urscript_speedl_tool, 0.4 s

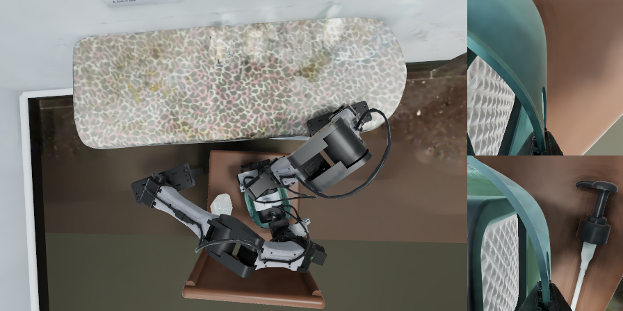R 40 950 -81, -21 97 -13, -30 6 95, 3. L 98 951 -269, -22 98 5, 29 12 -95, 3. Camera 849, -6 100 0, 100 6 0

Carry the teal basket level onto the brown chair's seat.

speedl(in_tool([-0.050, 0.015, 0.070, -0.05, -0.11, 0.00]), a=5) # right
rq_move(255) # right
speedl(in_tool([0.005, 0.003, 0.072, 0.01, -0.02, 0.00]), a=5) # left
rq_move(255) # left
